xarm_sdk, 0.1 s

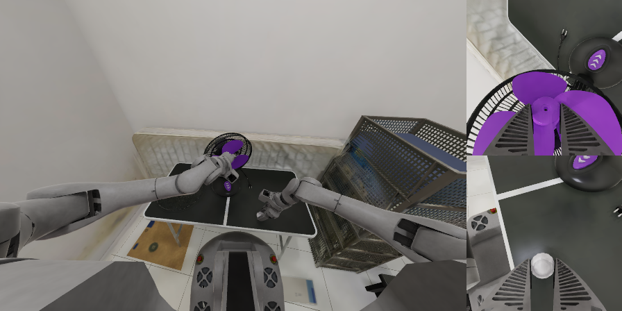R 285 -139 50, 16 32 -93, 90 -43 1, 42. L 470 39 315, 80 -21 -56, -27 71 -65, 50. Base. Camera -108 24 811, 78 0 -62, 0 -100 0
right.set_servo_cartesian([285.1, -139.0, 49.8, 179.4, -20.8, 64.9])
right.set_gripper_position(299)
left.set_servo_cartesian([470.0, 38.7, 314.8, -130.7, 30.7, -128.5])
left.set_gripper_position(354)
base.move(0.0, 0.0, 0.0)

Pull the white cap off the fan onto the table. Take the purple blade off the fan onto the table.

right.set_servo_cartesian([281.0, -144.4, 38.2, 180.1, -19.2, 67.3])
right.set_gripper_position(224)
left.set_servo_cartesian([470.2, 38.9, 314.8, -130.7, 30.7, -128.4])
left.set_gripper_position(282)
